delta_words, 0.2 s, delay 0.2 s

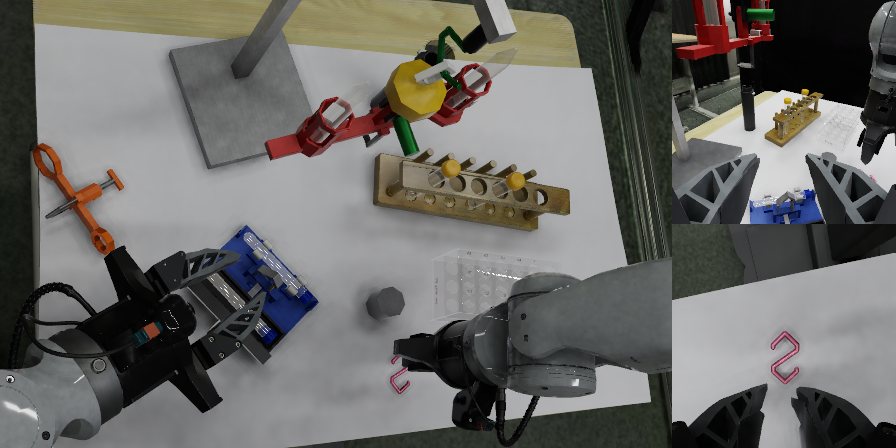R 452 869 98, 0 100 0, -100 0 9, 23. L 184 701 139, 79 29 54, 57 -2 -82, 34. Camera 924, 35 90 26, 93 -37 0

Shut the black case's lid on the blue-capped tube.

R right 0 tipaway 0 open 1 L down 46 near 24 tipnear 3 ccw 4 tipleft 4 close 8
